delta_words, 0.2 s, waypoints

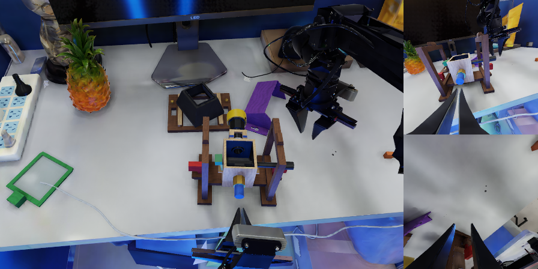R 229 539 416, 5 99 -14, 66 -14 -74, 28. L 70 538 228, 3 0 100, 98 19 -3, 6. Camera 607, 0 80 61, 100 0 0

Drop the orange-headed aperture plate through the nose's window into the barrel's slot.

R right 25 down 8 near 5 cw 7 tipright 11 close 1 L right 0 tipaway 0 close 1
